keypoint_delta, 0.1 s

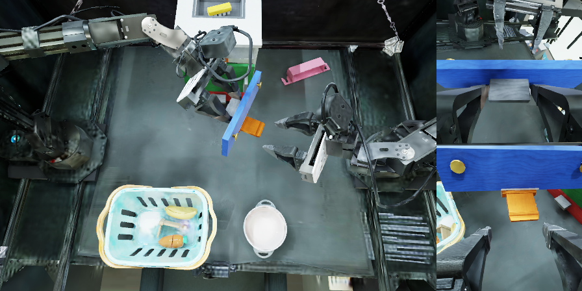R 111 501 200, -82 42 38, 47 12 87, 56. L 27 486 258, 71 54 -44, -38 -23 -89, 50. Camera 777, -1 94 34, 100 1 0

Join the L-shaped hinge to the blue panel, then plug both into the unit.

R501502500500502500500502500 L480512498550486565510467491
